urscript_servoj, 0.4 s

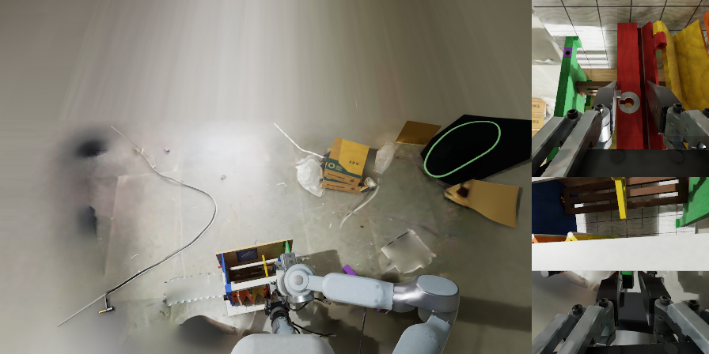R joints -7 55 -62 110 130 -19 62, 349 8 222, 13 25 -96, 20 -95 -22, 20. L joints 62 -78 33 -88 133 0 72, 363 12 106, 71 15 -69, -21 98 -1, 28. Camera 41 14 1564, 50 2 -87, 1 -100 -2
servoj([-0.1169, 0.9574, -1.0798, 1.9132, 2.2678, -0.3317, 1.0783]) # right
rq_move(205) # right
servoj([1.0792, -1.3580, 0.5843, -1.5308, 2.3185, -0.0012, 1.2492]) # left
rq_move(185) # left

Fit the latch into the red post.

rq_move(202) # right
servoj([1.1132, -1.3454, 0.6046, -1.6107, 2.3398, -0.0175, 1.3041]) # left
rq_move(182) # left
